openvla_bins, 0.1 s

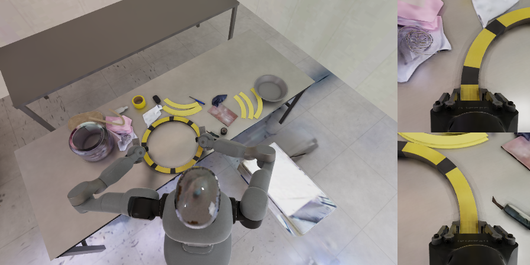R 14 42 1564, -9 -3 100, 98 -17 8, 35. L -397 117 1530, -9 -3 100, 98 -18 9, 35. Camera 1431, 0 -45 -89

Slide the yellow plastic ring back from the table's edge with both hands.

128 128 128 128 128 128 0 128 129 128 128 128 128 0
